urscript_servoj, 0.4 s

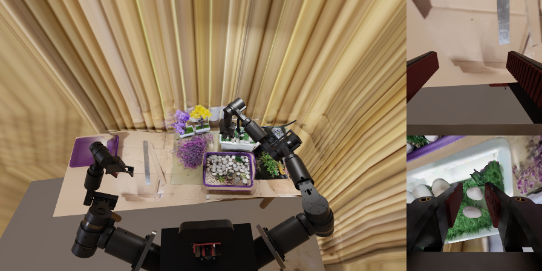R joints -23 73 64 -52 38 99 -118, 625 -173 121, 15 -8 -99, 44 90 0, 30. L joints 50 72 -96 -113 -48 142 -49, 377 457 173, 1 -3 -100, -1 -100 3, 86. Camera -118 3 1385, 52 -1 -85, -5 -100 -2
servoj([-0.3927, 1.2761, 1.1172, -0.9143, 0.6705, 1.7300, -2.0666]) # right
rq_move(164) # right
servoj([0.8754, 1.2604, -1.6722, -1.9788, -0.8347, 2.4722, -0.8542]) # left
rq_move(0) # left

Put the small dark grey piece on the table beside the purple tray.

servoj([-0.4036, 1.2193, 1.1286, -1.0926, 0.7638, 1.8680, -2.0674]) # right
rq_move(140) # right
